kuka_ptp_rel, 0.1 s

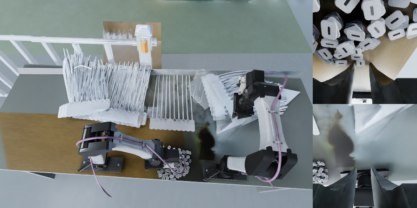R joints -5 76 79 -80 0 0, 220 -327 209, 24 -2 -97, -8 -100 0, 23. L joints -87 98 54 -46 0 -1, 14 75 12, 0 1 -100, -100 -7 0, 22. Camera -173 29 969, 49 2 -87, 6 -100 1

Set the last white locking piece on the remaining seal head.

L: PTP_REL {A1 -0.01, A2 0.59, A3 0.11, A4 0.11, A5 -0.44, A6 -0.01}
L: GRIP(20.7)
